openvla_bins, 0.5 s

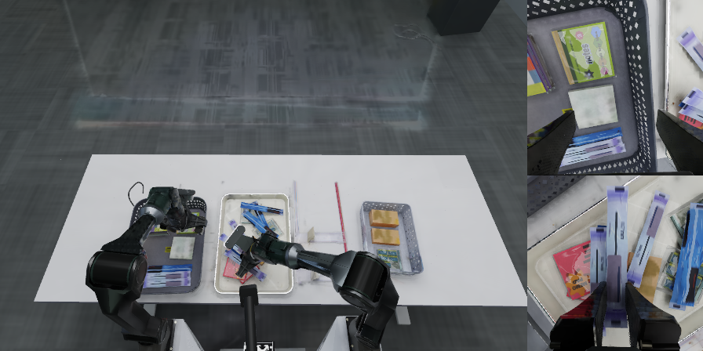R -45 257 966, -24 31 92, 57 -72 39, 19. L -252 179 991, 9 55 83, 99 7 -15, 88. Camera 1031, -1 -54 -84

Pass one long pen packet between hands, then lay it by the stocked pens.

118 131 121 129 123 130 17 148 134 118 126 86 70 229
